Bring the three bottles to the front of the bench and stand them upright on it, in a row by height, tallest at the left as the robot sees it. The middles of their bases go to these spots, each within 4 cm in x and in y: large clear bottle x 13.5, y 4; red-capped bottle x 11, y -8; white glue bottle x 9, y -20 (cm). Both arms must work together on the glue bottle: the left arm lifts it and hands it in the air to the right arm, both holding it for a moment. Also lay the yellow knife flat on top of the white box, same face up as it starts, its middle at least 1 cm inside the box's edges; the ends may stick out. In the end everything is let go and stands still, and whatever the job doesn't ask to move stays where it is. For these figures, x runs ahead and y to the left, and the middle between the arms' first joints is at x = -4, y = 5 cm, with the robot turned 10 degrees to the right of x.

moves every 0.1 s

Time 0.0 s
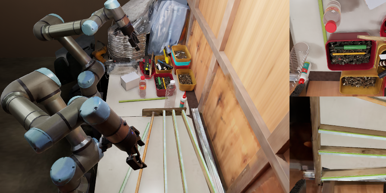C545 R502679342547588502493502600088 L491678534549587500497501600088

L501511497500499502500
L503522494500498504500
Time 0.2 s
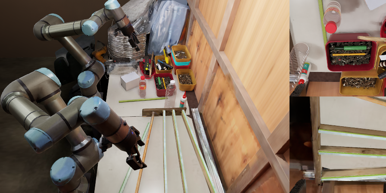C545 R502679342547588502493502600088 L491679534548588500497501600088

L504538490500498507494
L505545489500498508494
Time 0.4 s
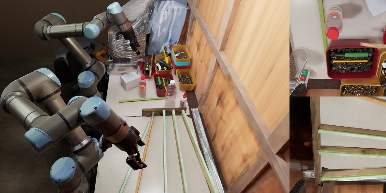C545 R502679342547588502493502600088 L492687532544590501495501600085

L505556489500497510488
L505560489499496511494
